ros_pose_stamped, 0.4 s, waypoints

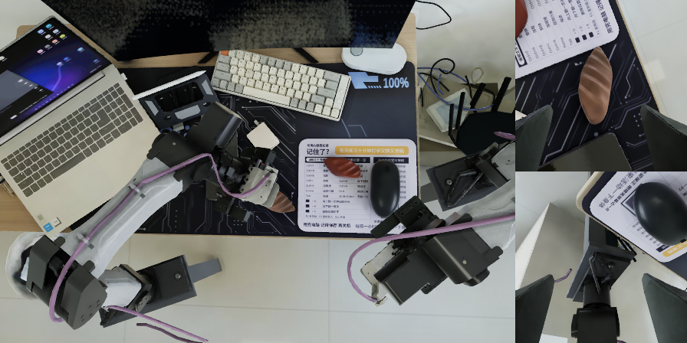R -70 -199 877, 3 -1 -100, 94 35 2, 86. L 106 72 858, -51 -52 -68, -74 67 4, 87. Camera -4 7 1724, 17 6 -98, -32 -94 -12
right_pose: {position: {x: -0.0697, y: -0.1994, z: 0.8768}, orientation: {x: 0.571, y: 0.821, z: 0.005, w: 0.012}}
right_gripper: {position: 0.0858}
left_pose: {position: {x: 0.1064, y: 0.0721, z: 0.8576}, orientation: {x: 0.379, y: -0.835, z: 0.143, w: 0.373}}
left_gripper: {position: 0.0868}

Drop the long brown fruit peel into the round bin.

right_pose: {position: {x: -0.0695, y: -0.1995, z: 0.8769}, orientation: {x: 0.571, y: 0.821, z: 0.005, w: 0.012}}
right_gripper: {position: 0.0867}
left_pose: {position: {x: 0.0979, y: 0.0609, z: 0.8190}, orientation: {x: 0.358, y: -0.843, z: 0.129, w: 0.380}}
left_gripper: {position: 0.0870}
